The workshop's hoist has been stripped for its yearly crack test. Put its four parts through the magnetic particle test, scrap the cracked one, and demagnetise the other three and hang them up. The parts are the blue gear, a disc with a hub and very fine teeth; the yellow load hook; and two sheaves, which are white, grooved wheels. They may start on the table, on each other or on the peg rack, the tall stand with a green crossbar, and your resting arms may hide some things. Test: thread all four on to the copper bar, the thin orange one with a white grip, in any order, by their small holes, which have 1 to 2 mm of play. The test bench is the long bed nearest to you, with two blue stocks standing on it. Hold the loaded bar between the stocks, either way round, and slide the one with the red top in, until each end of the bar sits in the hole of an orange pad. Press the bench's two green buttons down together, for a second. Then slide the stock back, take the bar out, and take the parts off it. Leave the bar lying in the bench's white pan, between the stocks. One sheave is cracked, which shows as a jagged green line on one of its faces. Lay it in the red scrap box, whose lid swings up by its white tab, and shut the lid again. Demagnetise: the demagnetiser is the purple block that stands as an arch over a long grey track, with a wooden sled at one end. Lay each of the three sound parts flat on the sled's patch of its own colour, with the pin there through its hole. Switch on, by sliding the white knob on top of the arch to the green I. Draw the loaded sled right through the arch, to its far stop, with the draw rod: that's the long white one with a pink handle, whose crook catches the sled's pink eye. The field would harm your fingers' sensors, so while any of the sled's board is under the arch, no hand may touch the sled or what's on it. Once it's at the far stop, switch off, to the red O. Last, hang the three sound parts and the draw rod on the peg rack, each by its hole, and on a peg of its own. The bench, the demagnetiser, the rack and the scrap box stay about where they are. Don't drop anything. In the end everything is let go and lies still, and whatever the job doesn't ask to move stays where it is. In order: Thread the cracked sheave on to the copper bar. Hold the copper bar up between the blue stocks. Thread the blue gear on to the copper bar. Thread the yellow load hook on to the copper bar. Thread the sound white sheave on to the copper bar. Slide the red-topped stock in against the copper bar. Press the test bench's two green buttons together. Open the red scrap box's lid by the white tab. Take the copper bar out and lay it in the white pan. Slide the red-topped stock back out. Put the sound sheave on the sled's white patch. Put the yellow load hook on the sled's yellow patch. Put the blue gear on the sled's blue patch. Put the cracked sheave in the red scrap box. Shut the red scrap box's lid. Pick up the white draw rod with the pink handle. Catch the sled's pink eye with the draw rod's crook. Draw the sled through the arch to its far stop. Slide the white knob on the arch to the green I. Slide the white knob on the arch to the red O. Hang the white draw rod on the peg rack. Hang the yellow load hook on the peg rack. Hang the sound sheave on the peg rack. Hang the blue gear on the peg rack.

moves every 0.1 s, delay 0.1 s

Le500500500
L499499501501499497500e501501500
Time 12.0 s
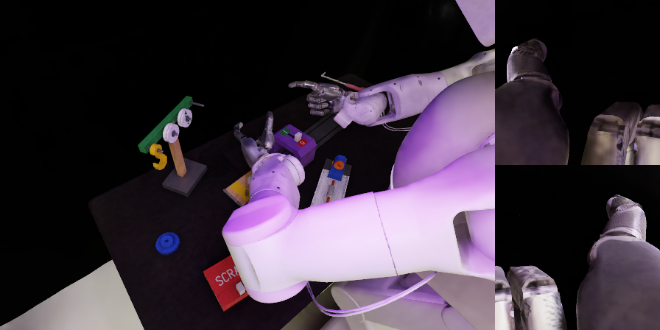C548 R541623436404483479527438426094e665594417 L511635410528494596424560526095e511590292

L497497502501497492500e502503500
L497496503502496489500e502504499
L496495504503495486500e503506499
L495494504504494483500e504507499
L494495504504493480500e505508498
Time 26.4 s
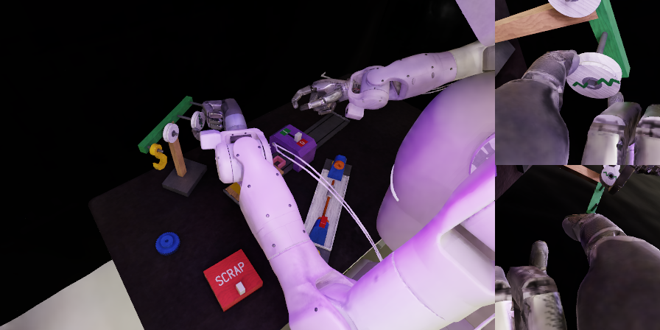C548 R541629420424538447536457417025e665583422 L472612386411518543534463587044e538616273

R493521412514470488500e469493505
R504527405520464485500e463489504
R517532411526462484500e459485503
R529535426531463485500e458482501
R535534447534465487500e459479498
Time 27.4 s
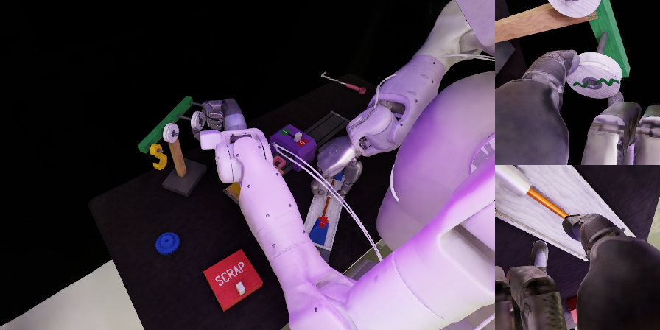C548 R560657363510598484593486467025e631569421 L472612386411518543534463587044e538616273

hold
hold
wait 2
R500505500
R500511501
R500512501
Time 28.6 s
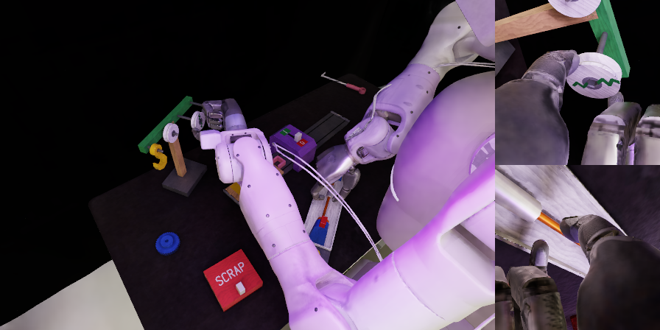C548 R560664363510599488594486468020e629572420 L472612386411518543534463587044e538616273

R500507500
R500504500
R499504500e496497499
R499505500e495498498
R500503500
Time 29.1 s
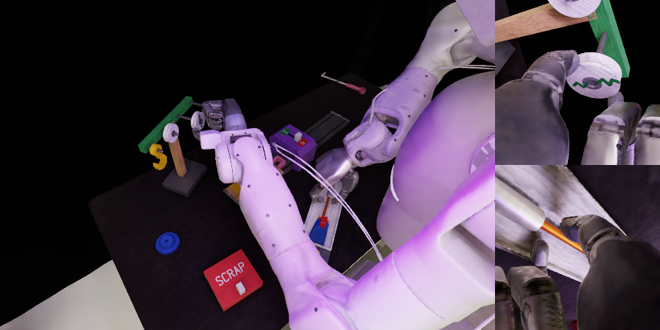C548 R560667364510599488594486468020e628572419 L472612386411518543534463587044e538616273

R500502500500500500494
R500502500500500500494
R500501500500500500484
R500501500500500500487
hold
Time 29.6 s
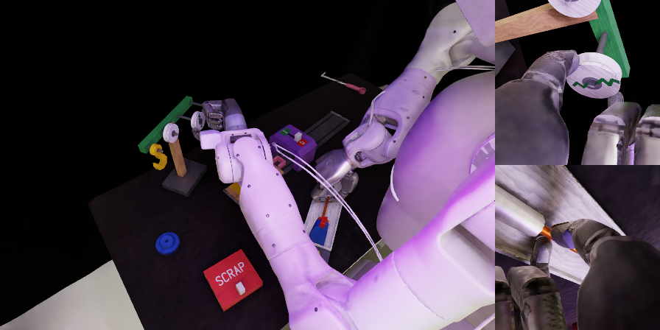C548 R560668364511599488594486468005e627573419 L472612386411518543534463587044e538616273

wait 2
R499500498
R498500496
R499500496
R499500497
R499500496
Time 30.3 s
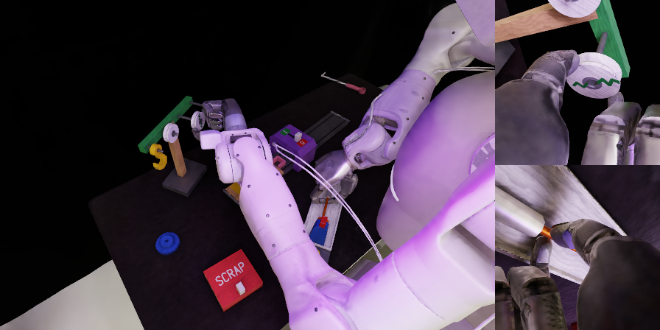C548 R560668362510599488594486468004e626573418 L472612386411518543534463587044e538616273

R499500497
R499500497
R499500497
R499500497e494495498
R499499497e493495498
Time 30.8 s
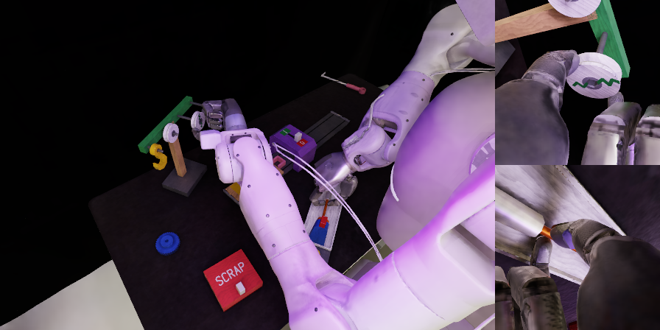C548 R559668360510599488594486468004e625574418 L472612386411518543534463587044e538616273

R498499496
R498500496
R499500498
hold
hold
